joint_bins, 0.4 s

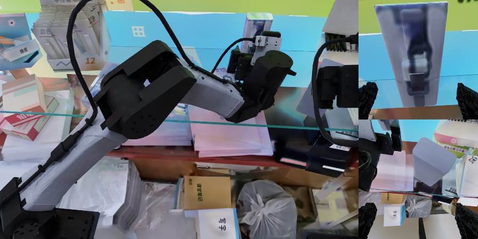R joints 17 55 48 -47 7 9, 257 -254 171, 61 6 -79, 8 -100 -1, 93. L joints -55 150 103 35 -54 -5, 474 -130 72, 99 -1 -13, -2 -100 -8, 94. Camera -81 -4 539, 56 10 -82, 10 -99 -5

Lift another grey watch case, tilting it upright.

128 128 128 128 128 128 255 131 80 91 61 154 83 205
